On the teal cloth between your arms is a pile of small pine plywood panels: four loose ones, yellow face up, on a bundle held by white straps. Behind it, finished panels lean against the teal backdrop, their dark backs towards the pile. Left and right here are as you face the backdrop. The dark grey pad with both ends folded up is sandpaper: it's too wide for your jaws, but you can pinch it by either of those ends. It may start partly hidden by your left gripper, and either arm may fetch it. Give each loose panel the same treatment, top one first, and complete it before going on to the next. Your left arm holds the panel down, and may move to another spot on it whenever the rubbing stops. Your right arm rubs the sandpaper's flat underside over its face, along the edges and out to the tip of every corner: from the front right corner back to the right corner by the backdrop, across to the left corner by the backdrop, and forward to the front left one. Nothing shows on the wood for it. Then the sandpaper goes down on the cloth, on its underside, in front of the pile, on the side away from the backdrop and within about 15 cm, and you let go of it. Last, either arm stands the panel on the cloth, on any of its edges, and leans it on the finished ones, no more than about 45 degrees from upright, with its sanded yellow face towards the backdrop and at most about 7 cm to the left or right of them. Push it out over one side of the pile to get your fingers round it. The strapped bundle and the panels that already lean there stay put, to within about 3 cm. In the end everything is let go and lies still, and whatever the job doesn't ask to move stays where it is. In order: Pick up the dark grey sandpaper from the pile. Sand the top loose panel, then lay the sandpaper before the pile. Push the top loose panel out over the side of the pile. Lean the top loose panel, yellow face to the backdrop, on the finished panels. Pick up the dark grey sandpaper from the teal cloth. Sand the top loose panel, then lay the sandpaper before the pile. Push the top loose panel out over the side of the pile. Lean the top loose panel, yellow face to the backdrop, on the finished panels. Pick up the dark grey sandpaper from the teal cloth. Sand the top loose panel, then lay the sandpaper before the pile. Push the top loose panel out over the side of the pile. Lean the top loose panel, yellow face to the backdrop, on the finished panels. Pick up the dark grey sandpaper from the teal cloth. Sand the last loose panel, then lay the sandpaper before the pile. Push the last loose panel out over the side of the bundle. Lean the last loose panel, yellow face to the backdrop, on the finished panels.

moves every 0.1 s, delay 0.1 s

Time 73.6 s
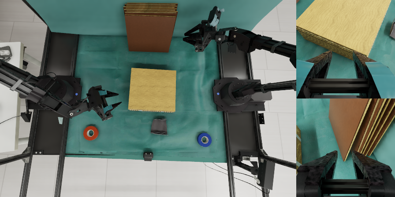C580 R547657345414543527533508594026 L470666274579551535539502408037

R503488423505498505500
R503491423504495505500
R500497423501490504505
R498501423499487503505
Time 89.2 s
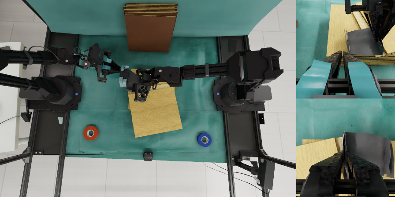C580 R484676287454588494504509599003 L473668310591540485485497401001

L534515514507518511500
L537516505504515507500
L537514497502512504500
L529508495501509501500
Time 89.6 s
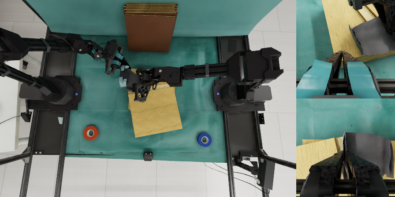C580 R484676287454588494504509600003 L484675314581551471466499406000

L521504496501505500500
L513503499
L509505500
R500506500 L507506499
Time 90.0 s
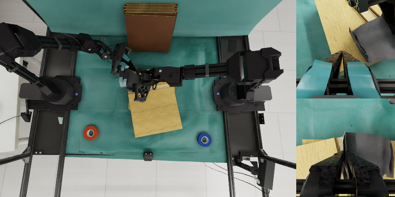C580 R484676287454588494504509600003 L487679313578553467462499408000

R500512501 L507506499
R501511500 L506502499
R502511500 L505498499
R503511500 L505497499
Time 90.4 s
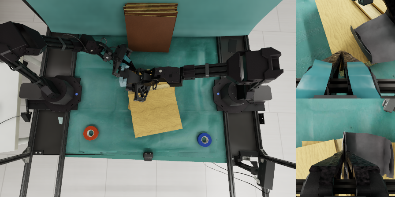C580 R484676287452587495504509600003 L488681313579552467462500408000

R503511499 L504496498
R503511499 L504496498
R503510499 L504497498
R502510499 L504497499
R501507499 L502498500
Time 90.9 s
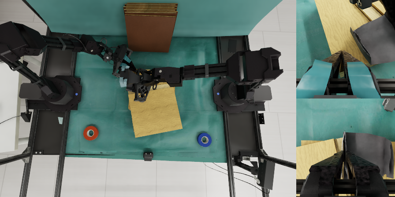C580 R484677287453588494504509600003 L488681313579552467462500407000

R501504500 L502498501
R501503500 L502497501
L501498500
hold
